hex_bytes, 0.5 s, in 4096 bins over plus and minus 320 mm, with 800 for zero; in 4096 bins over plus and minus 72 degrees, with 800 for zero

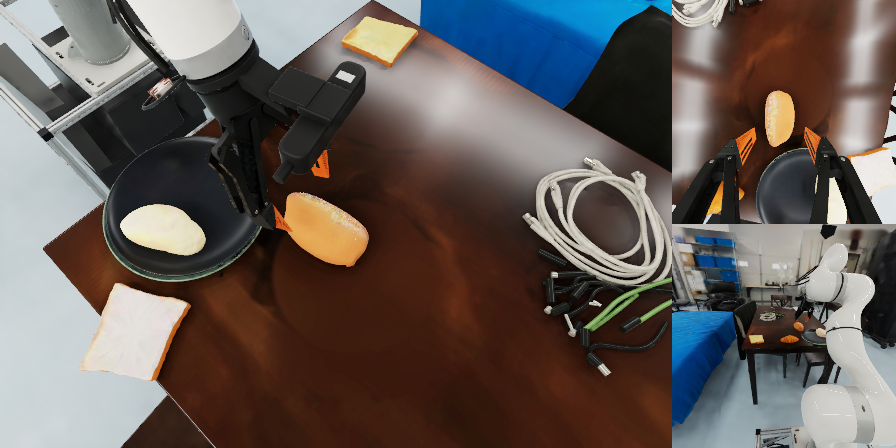R -47 543 314, 32 93 -19, -48 -1 -88, 99. Camera 633, 0 89 46, 100 0 0

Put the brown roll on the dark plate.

8077FD9218048047F54BC
